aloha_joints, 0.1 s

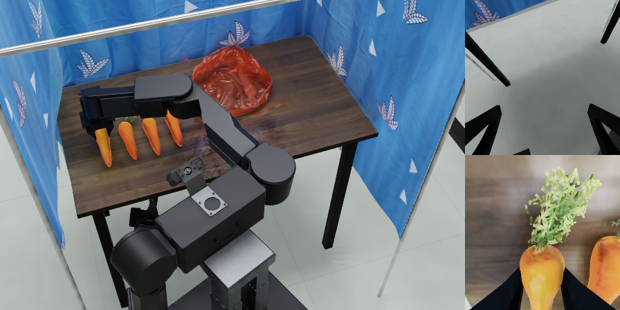R joints -96 -2 102 -50 -118 -72 73, 687 -6 34, 0 -1 -100, -37 -93 1, 38. L joints 1 -2 -28 94 -4 -18 -34, 494 -43 -226, 64 -55 -53, -71 -69 -13, 99. Torso joints 200. Base. Camera -553 495 1400, 50 -42 -76, -65 -76 0
[0.012, -0.042, -0.491, 1.642, -0.074, -0.306, -0.589, 0.99, -1.669, -0.037, 1.773, -0.875, -2.053, -1.257, 1.278, 0.38, 0.200, 0.000, 0.000, 0.000]

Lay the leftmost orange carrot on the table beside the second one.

[0.012, -0.042, -0.491, 1.642, -0.074, -0.306, -0.589, 0.99, -1.669, -0.037, 1.773, -0.875, -2.053, -1.257, 1.278, 0.65, 0.200, 0.000, 0.000, -0.001]
